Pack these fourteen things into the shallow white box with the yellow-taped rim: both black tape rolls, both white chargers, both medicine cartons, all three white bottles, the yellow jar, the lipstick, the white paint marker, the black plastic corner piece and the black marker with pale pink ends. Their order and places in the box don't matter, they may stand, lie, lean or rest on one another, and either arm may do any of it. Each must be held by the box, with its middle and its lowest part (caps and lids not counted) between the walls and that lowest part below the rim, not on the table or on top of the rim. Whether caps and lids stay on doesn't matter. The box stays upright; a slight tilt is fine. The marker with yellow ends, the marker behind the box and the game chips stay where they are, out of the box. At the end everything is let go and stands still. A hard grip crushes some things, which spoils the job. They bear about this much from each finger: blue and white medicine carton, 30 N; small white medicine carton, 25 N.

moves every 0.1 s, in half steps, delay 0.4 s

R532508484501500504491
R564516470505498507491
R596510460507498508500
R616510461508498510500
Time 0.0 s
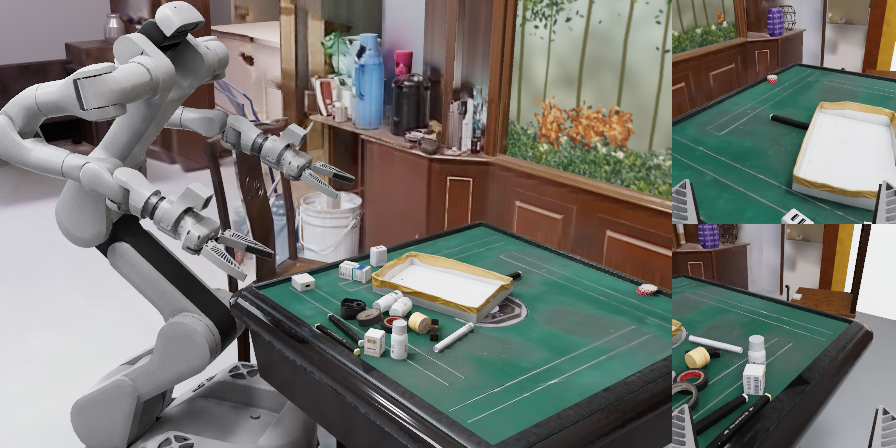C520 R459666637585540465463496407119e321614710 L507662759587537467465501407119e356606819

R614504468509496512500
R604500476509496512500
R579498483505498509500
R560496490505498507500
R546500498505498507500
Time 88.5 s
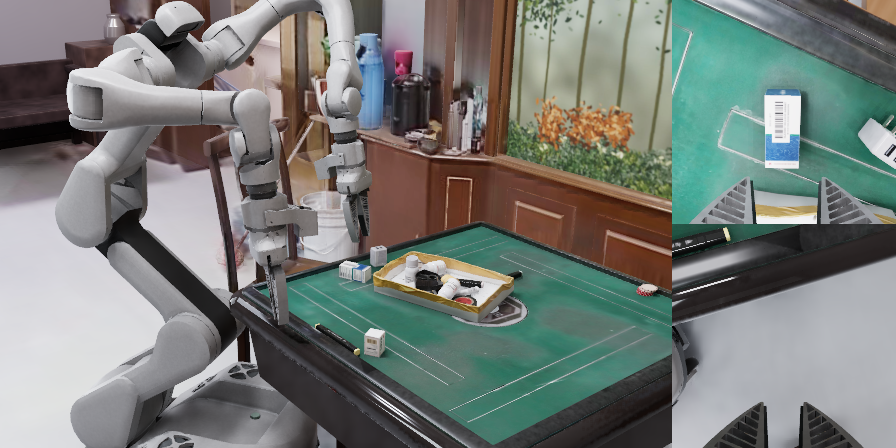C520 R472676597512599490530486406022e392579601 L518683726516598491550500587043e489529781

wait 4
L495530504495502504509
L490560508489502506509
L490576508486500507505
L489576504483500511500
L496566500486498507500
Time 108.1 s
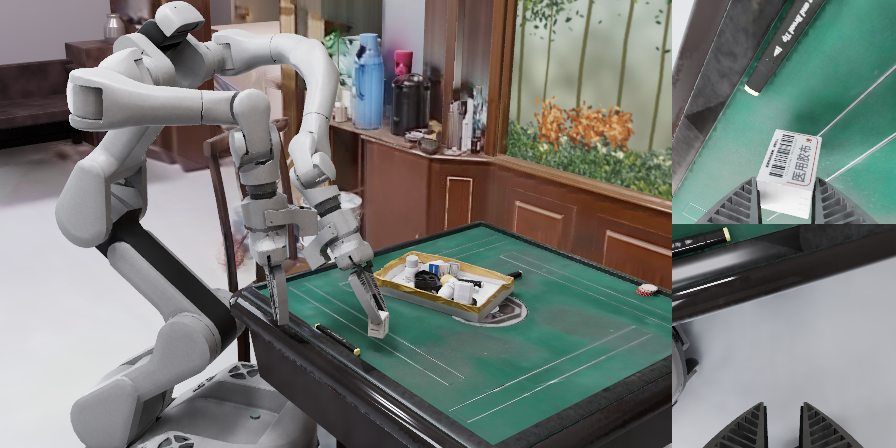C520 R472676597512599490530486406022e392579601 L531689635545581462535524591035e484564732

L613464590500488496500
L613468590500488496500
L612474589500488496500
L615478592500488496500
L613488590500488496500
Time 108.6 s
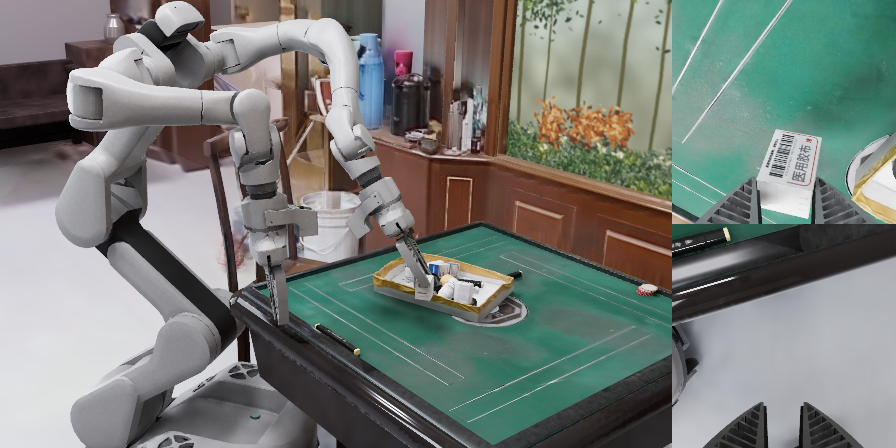C520 R472676597512599490530486406022e392579601 L558680659550580468526521594035e493555746

L613498592500488496500
L585536569500490496500
L554574548501492497500
L521590522
L507586508
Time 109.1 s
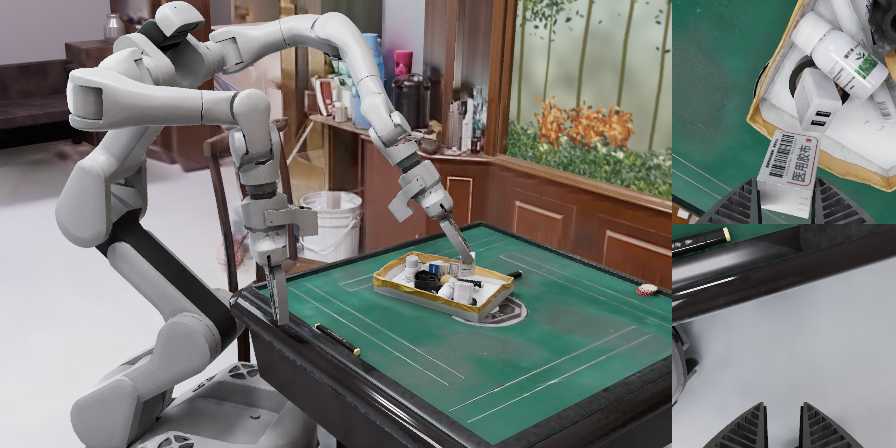C520 R472676597512599490530486406022e392579601 L585677681556579474518519597035e497556755

L502568499
L502552499
L502526499
L503508501
L506498500
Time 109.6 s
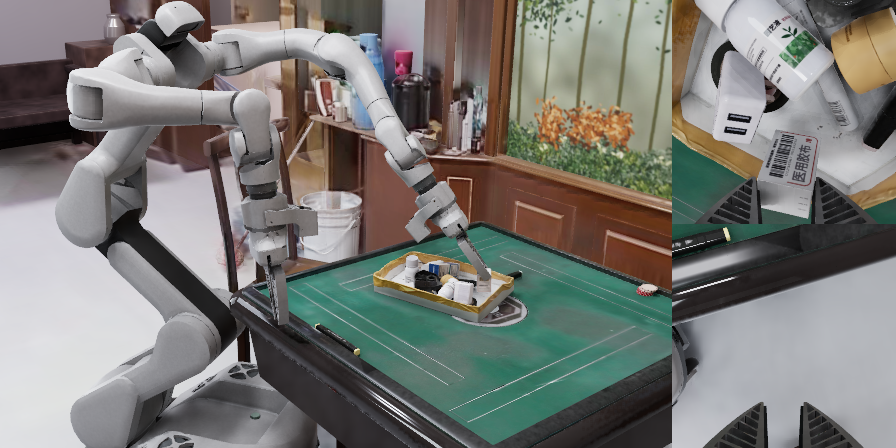C520 R472676597512599490530486406022e392579601 L592695688557579477514518597035e499568754

L506498500
L506498500
L504498500
hold
hold
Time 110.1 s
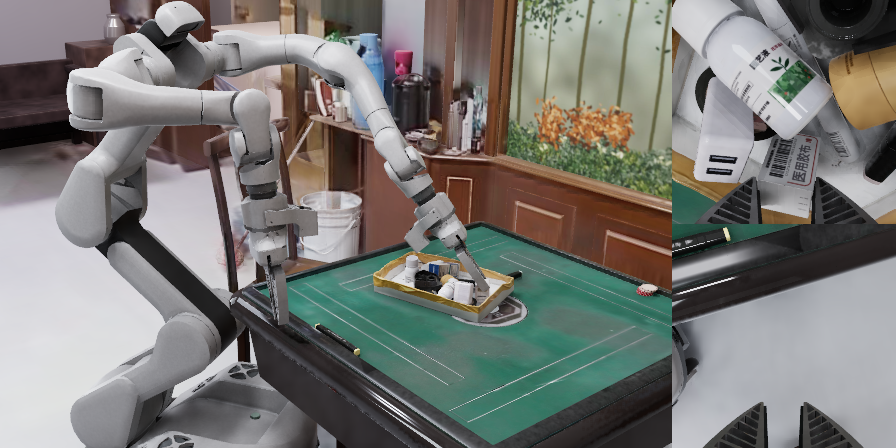C520 R472676597512599490530486406022e392579601 L592699688557579477514518597035e499572752

hold
L500470506500500500514
L499440513500500500513
L480420548499498498508
L458418577
L441430594
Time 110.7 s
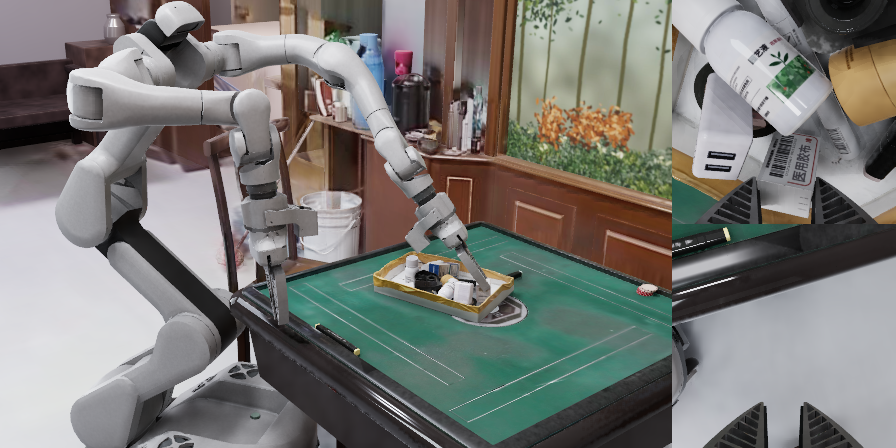C520 R472676597512599490530486406022e392579601 L592697688557579476515518597040e499568755

L436440598
L429456603
L429462601
L426470598
L427474596
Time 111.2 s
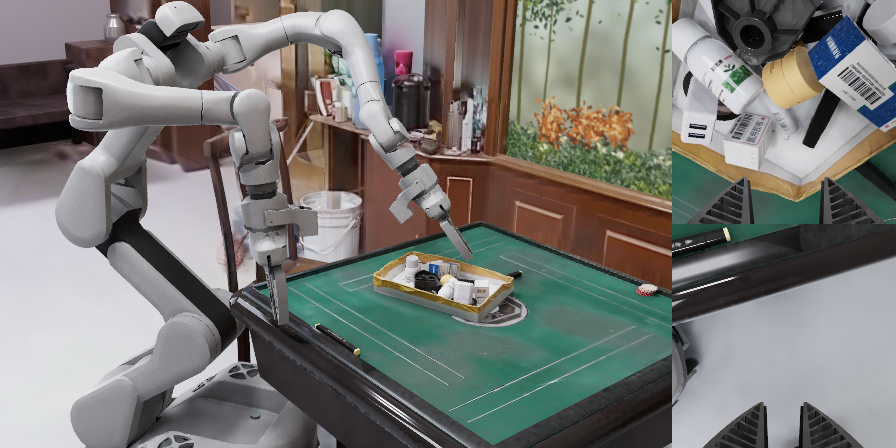C520 R472676597512599490530486406022e392579601 L579683707558578477515518597047e499551773

L439478578
L452480560
L476486528e483498553
L494488502e493506533
hold
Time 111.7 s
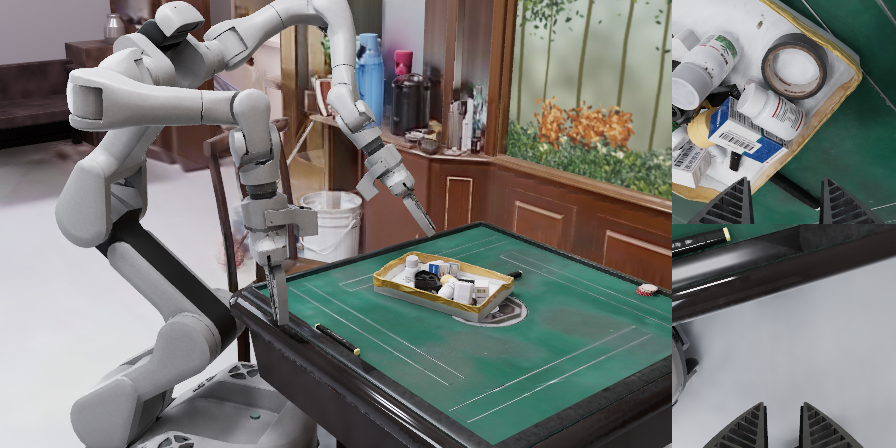C520 R472676597512599490530486406022e392579601 L561679733558579478514517597047e495541793

L494502500
L496502500
L496502500
hold
hold
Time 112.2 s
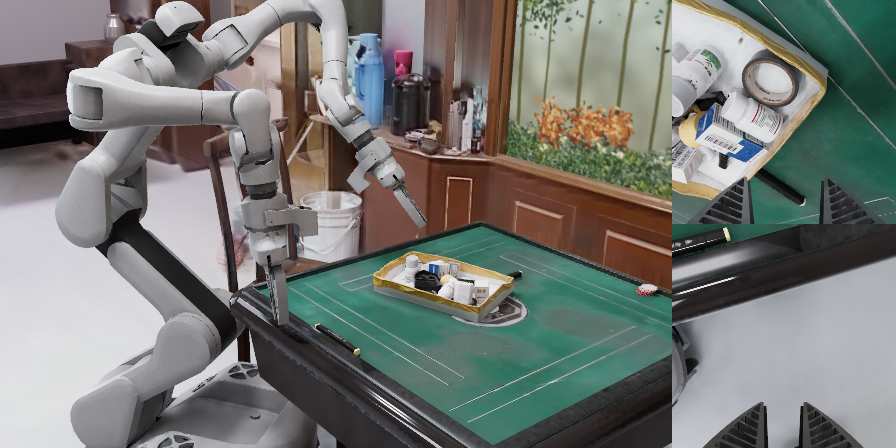C520 R472676597512599490530486406022e392579601 L558677737559578477514519597047e492540801

hold
hold
hold
hold
hold
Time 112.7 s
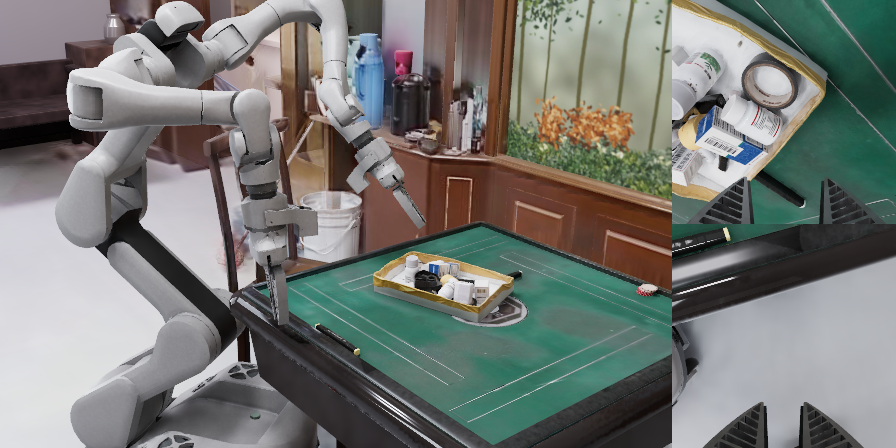C520 R472676597512599490530486406022e392579601 L558677737558578477514518597047e492540801

hold
hold
hold
hold
hold
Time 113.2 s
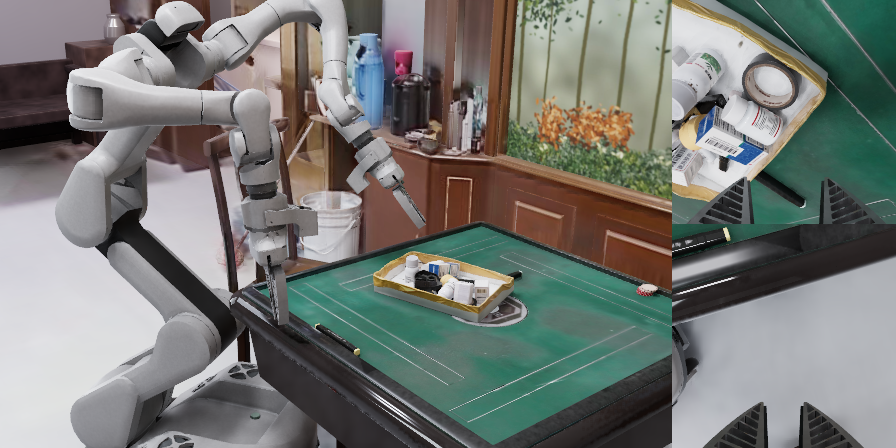C520 R472676597512599490530486406022e392579601 L558677737558578477514518597047e492540801

hold
hold
hold
hold
hold
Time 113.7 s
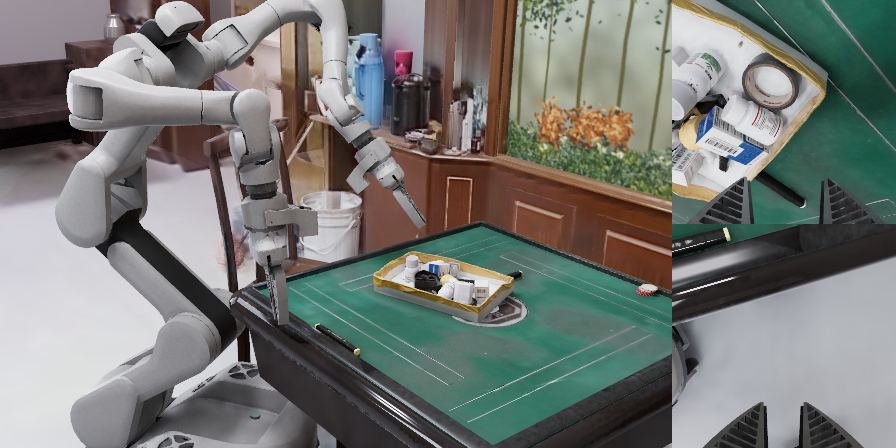C520 R472676597512599490530486406022e392579601 L558677737558578477514518597047e492540801

done
